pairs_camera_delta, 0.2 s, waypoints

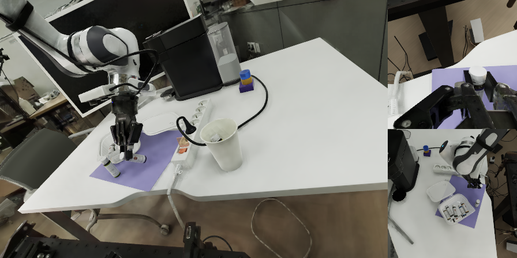R -192 72 552, 3 100 -4, -76 5 65, 22. Camera 357, -38 -77 -52

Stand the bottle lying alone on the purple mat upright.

position x=+1 y=-2 z=-17 rotation rx=-19.8 ry=-5.8 rz=+12.2 grip=-22
